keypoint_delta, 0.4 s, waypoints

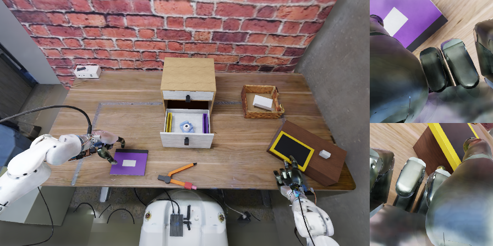R 451 750 272, 29 -7 95, -1 -100 -7, 43, tips 40 -135 242, 41 -190 243, 32 -140 150, 53 -143 143, 67 -149 120. L -298 747 294, 16 96 -25, 8 24 97, 73, tips -15 126 242, -15 213 239, 4 149 142, 22 154 133, 41 162 118. Camera 833, 0 85 52, 100 0 0

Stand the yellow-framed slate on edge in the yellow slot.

R504499511500497500500506501 L500500500500501505500498496t500501500i500500500
